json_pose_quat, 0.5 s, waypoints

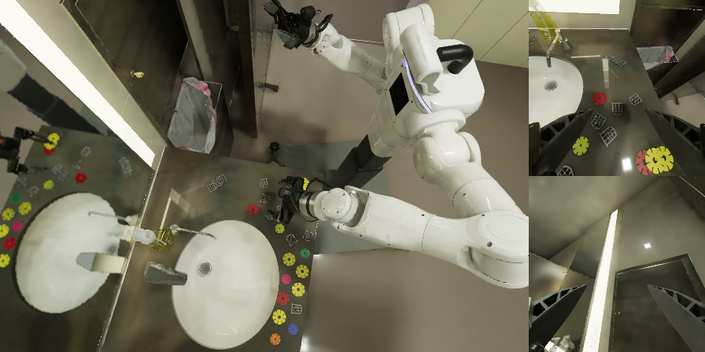R 394 -242 393, 68 28 68, 32 -95 8, 85. L 420 199 102, 53 -36 -77, -44 -89 10, 86. Camera 479 437 1071, -3 -31 -95, -100 10 0
{"right": {"position": [0.394, -0.242, 0.393], "rotation": [0.132, -0.387, -0.099, -0.907], "gripper": 0.085}, "left": {"position": [0.420, 0.199, 0.102], "rotation": [0.125, 0.919, -0.199, 0.317], "gripper": 0.086}}

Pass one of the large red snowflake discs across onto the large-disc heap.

{"left": {"position": [0.431, 0.221, 0.121], "rotation": [0.065, 0.937, -0.172, 0.296]}}
